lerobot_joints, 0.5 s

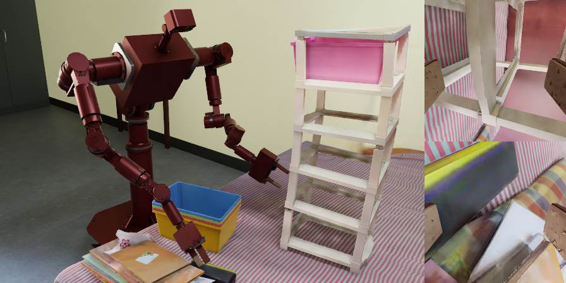R joints -12 83 29 -36 -1 21 -17, 604 -237 104, 70 10 -70, 71 -18 68, 74. L joints 29 98 -51 -68 -124 -59 14, 552 272 256, 88 28 -39, 37 12 92, 74. Camera 1510 -999 1000, -70 63 -34, 67 75 0
{"right_j1.pos": -12.3, "right_j2.pos": 82.8, "right_j3.pos": 28.8, "right_j4.pos": -35.7, "right_j5.pos": -1.1, "right_j6.pos": 21.1, "right_j7.pos": -17.1, "right_grip.pos": 100, "left_j1.pos": 28.6, "left_j2.pos": 97.8, "left_j3.pos": -51.1, "left_j4.pos": -67.6, "left_j5.pos": -123.8, "left_j6.pos": -58.7, "left_j7.pos": 13.6, "left_grip.pos": 100}

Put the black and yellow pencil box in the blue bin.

{"right_j1.pos": -12.2, "right_j2.pos": 84.0, "right_j3.pos": 29.6, "right_j4.pos": -32.7, "right_j5.pos": -1.5, "right_j6.pos": 19.2, "right_j7.pos": -17.3, "right_grip.pos": 100, "left_j1.pos": 28.6, "left_j2.pos": 97.8, "left_j3.pos": -51.1, "left_j4.pos": -67.6, "left_j5.pos": -123.8, "left_j6.pos": -58.7, "left_j7.pos": 13.6, "left_grip.pos": 100}
